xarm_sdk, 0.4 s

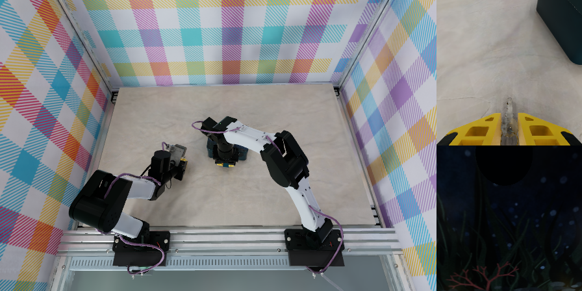R 298 -2 37, -3 -2 -100, -13 -99 3, 24. L 312 182 44, 73 -32 -60, -41 -91 -2, 13. Camera -165 9 966, 51 2 -86, -1 -100 -3
right.set_servo_cartesian([298.2, -2.2, 37.1, 178.5, 1.5, -7.6])
right.set_gripper_position(217)
left.set_servo_cartesian([311.8, 181.8, 43.5, -178.2, -53.2, -25.6])
left.set_gripper_position(115)

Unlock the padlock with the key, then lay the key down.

right.set_servo_cartesian([296.4, 5.3, 39.5, 180.1, -0.8, -7.9])
right.set_gripper_position(69)
left.set_servo_cartesian([332.9, 177.7, 32.2, -180.1, -55.7, -32.3])
left.set_gripper_position(0)
